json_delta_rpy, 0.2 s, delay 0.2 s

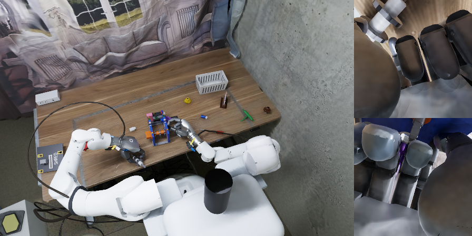R 484 -22 105, 31 95 9, -93 28 24, 0, tips -40 -162 224, -40 -167 224, -8 -128 156, 13 -124 144, 20 -139 139. L 366 199 52, -19 9 -98, 39 -91 -16, 36, tips -55 149 226, -53 192 226, -16 144 139, 0 148 130, 17 150 127. Camera -195 170 1238, 52 -19 -83, -34 -94 0

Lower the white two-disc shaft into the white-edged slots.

{"left": {"position": {"x": -0.7, "y": -0.7, "z": -7.4}, "rotation": {"roll": 6.1, "pitch": 3.1, "yaw": -1.5}, "grip": 0.40}}
